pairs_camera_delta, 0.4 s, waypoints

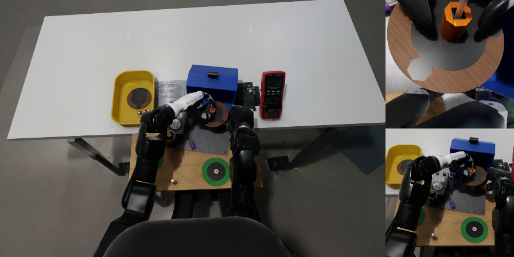R 131 -29 878, -25 15 96, 21 -96 21, 0, tips -6 97 165, -6 127 173, -16 96 119, -34 97 119, -51 98 109. L 70 -61 814, 80 38 47, 22 -91 36, 32, tips -14 92 170, -15 148 177, 1 103 121, 22 107 121, 38 109 117. Camera 853, -5 -40 -91

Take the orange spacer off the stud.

R: position x=+0 y=+4 z=+4 rotation rx=-1.2 ry=-0.1 rz=+0.1 thumb thumb_x=+0 thumb_y=+0 thumb_z=+0 index index_x=+0 index_y=+0 index_z=+0 | L: position x=+0 y=+1 z=+2 rotation rx=-0.2 ry=+0.0 rz=-0.1 grip=+6 thumb thumb_x=+0 thumb_y=+0 thumb_z=+0 index index_x=+0 index_y=+0 index_z=+0
